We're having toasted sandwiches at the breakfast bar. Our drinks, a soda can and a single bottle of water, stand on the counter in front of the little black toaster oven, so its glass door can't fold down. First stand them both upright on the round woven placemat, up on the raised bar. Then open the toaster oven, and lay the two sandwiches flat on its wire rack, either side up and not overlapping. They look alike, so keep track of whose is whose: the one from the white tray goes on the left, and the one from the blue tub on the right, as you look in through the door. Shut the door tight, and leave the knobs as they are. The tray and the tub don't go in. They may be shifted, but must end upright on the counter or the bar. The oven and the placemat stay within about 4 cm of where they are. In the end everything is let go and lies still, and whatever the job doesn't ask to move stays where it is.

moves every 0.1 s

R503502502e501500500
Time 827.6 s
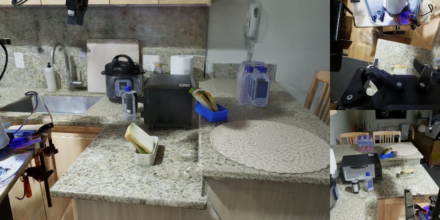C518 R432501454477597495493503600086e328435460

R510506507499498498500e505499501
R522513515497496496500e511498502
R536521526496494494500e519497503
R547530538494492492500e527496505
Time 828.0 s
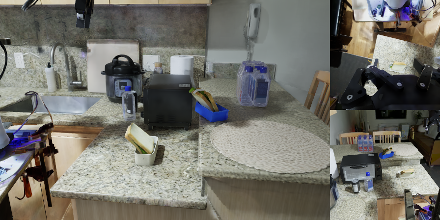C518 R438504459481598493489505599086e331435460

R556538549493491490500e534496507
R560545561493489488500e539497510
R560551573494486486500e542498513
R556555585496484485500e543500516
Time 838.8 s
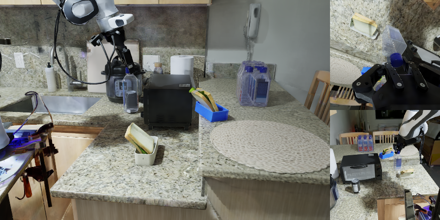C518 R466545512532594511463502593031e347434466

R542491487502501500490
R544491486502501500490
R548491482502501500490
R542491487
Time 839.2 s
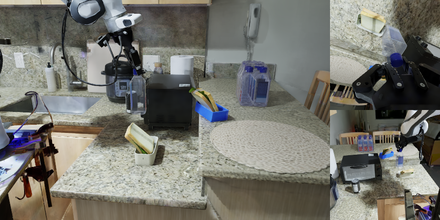C518 R474545505533594510466501594031e351434466

R543491486501500500490
R545491485502501501490
R548490482502501501490
R542491487
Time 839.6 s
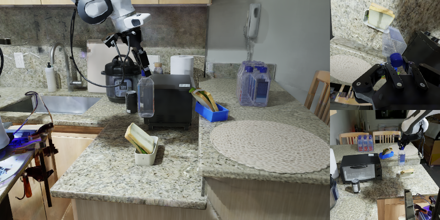C518 R483544496532594509471501596031e358435466

R544491485502500500490
R546492484502501500490
R549492481502501500490
R543492486
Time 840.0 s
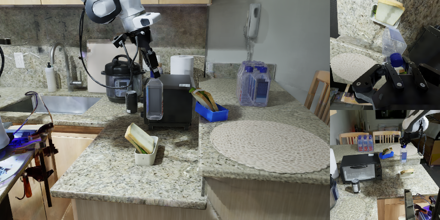C518 R492544488533594507474502597031e364437466

R544492485502500500490
R546492484502501500490
R550492481502501499490
R543492486
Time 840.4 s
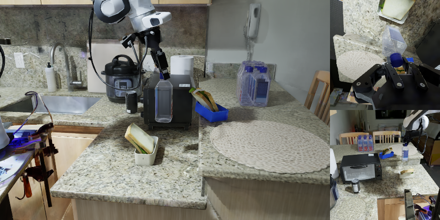C518 R501544480533594506478502598031e370439465

R545493484502500500490
R546494483502500500490
R550493480502501500490
R544493485
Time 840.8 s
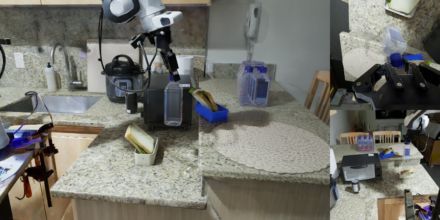C518 R509543472533594504482502598031e377441464

R545494484503500499490
R547494483503500499490
R550494480503501500490
R544494485
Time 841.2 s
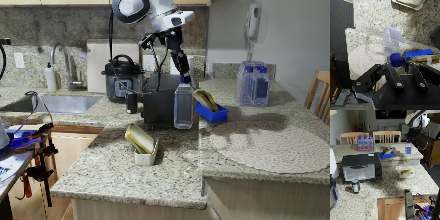C518 R518543464533594503486502599031e383445463

R546494484502500499490
R548495483502500499490
R551495480502500499490
R544495485
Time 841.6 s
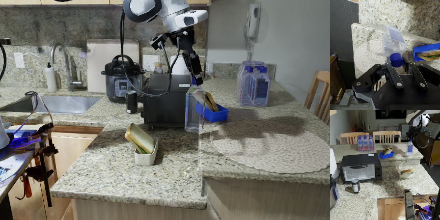C518 R526543457533594501490503599031e390449462

R546495483503500499490
R547495482503500499490
R551495479503501499490
R545495484
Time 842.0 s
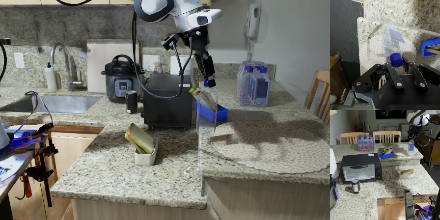C518 R535542448533594500494502600031e397455460

R546496483503500499490
R548497483503500499490
R552497480503501499490
R545497485503500499490
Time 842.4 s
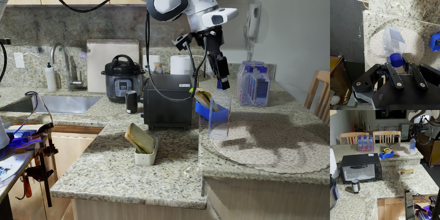C518 R544542440533595498497503600031e404462457

R547498483503501498490
R548499483503501498490
R547498484503501498490
R542505486503501498490
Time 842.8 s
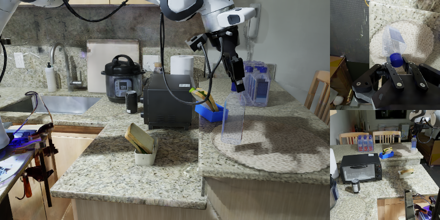C518 R552542433532595497500503600031e412473454

R537512490503500498490
R531516494503500498490
R525513500504499498490
R521511503504499497490
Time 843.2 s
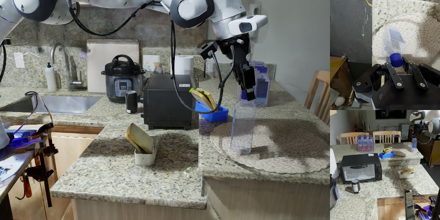C518 R558547428532595496501503600031e417484451

R517508505504499497490
R514506505504499498490
R512505505504499498490
R511504505504498498490
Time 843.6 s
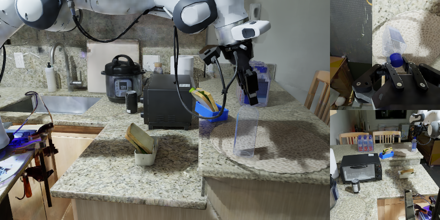C518 R559550428532595496502503600031e419489450

R510505506504498498490
R509506507504498498490
R508505508504498498490
R508505508504498498490
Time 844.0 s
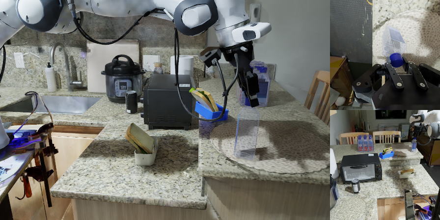C518 R560551427532595496502503600031e419490450

R507505508504498498490
R507505508504498498490
R507505508504498498490
R507505508504498498490
R507505508504498498490
R507505507503498498490
R506504506502498499490
